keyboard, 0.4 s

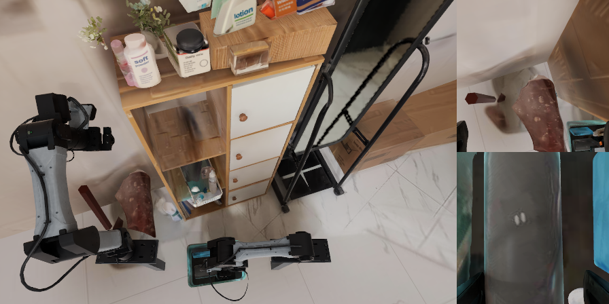R -47 1432 122, -47 88 -7, -14 0 99, 71. L -404 685 416, -2 88 48, 100 0 3, 98. Camera 1548, 1 88 48, 100 -1 0

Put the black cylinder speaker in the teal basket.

R> a4 r26 w1 k1 j1
